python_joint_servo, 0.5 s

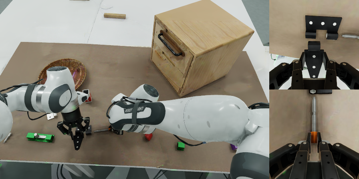R joints 27 16 24 -128 50 155 -95, 346 128 19, -10 51 -85, 98 19 0, 14. L joints -15 -17 0 -151 -11 111 -23, 285 274 57, -41 -7 -91, 25 -97 -4, 43. Camera -2 -3 862, 57 3 -82, 5 -100 0
right.servo_j([0.465, 0.275, 0.418, -2.238, 0.875, 2.701, -1.653])
right.gripper.move(0.014)
left.servo_j([-0.267, -0.295, 0.001, -2.631, -0.188, 1.937, -0.393])
left.gripper.move(0.043)

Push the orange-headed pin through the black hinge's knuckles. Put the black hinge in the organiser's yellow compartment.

right.servo_j([0.465, 0.275, 0.418, -2.238, 0.875, 2.699, -1.653])
right.gripper.move(0.003)
left.servo_j([-0.285, -0.260, 0.006, -2.630, -0.230, 1.984, -0.334])
left.gripper.move(0.033)
